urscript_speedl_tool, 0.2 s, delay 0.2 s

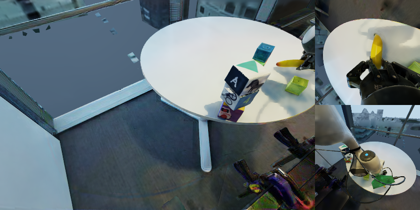R 661 495 608, 12 91 39, -28 41 -87, 34. Camera 539, -5 78 62, 100 6 0

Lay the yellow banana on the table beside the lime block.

speedl(in_tool([0.000, 0.002, 0.005, 0.00, 0.00, 0.00]), a=5)
rq_move(255)
